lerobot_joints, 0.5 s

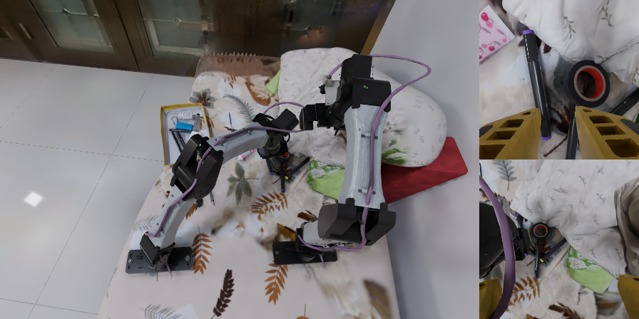R joints -12 78 98 -82 -6 -10, 283 -275 317, 48 0 -88, -1 -100 0, 94. L joints -51 130 109 -48 -9 -55, 351 -165 81, 35 -18 -92, 6 -97 22, 28. Camera -179 -8 868, 54 -3 -84, -5 -100 0
{"right_j1.pos": -12.3, "right_j2.pos": 78.1, "right_j3.pos": 98.5, "right_j4.pos": -82.3, "right_j5.pos": -5.5, "right_j6.pos": -10.3, "right_grip.pos": 100, "left_j1.pos": -51.1, "left_j2.pos": 129.9, "left_j3.pos": 109.5, "left_j4.pos": -47.8, "left_j5.pos": -9.2, "left_j6.pos": -55.3, "left_grip.pos": 30}

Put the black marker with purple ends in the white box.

{"right_j1.pos": -12.3, "right_j2.pos": 78.1, "right_j3.pos": 98.5, "right_j4.pos": -82.3, "right_j5.pos": -5.5, "right_j6.pos": -10.3, "right_grip.pos": 100, "left_j1.pos": -51.2, "left_j2.pos": 132.6, "left_j3.pos": 111.8, "left_j4.pos": -51.7, "left_j5.pos": -10.0, "left_j6.pos": -60.4, "left_grip.pos": 29}
